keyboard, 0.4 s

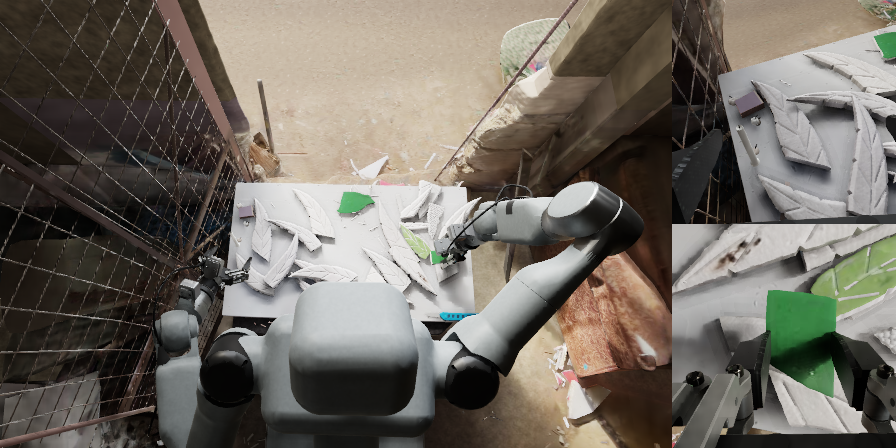R 314 1310 320, -21 98 -4, -19 0 98, 40. L -301 1172 301, 26 58 77, 95 -2 -31, 100. Camera 1389, -1 95 31, 100 1 0

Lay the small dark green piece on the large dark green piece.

R> a37 r1 w29 e2 x7
